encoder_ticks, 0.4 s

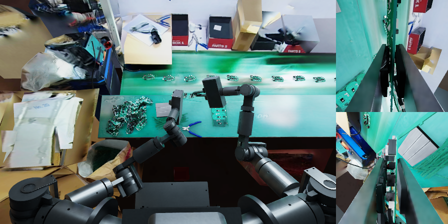R joints 141 -88 -71 -71 26 97 61, 623 -134 202, 29 72 -63, -67 -31 -67, 10. L joints 46 116 -53 -56 32 69 -142, 605 -53 201, 80 -26 -55, 56 -4 83, 7. Camera 16 39 1266, 42 -1 -91, -2 -100 0
3647,1045,1237,1242,2345,3156,2738,10,2567,3373,1449,1408,2412,2839,431,7

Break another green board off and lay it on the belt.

3672,1081,1258,1207,2364,3229,2743,0,2567,3373,1449,1408,2412,2839,431,0
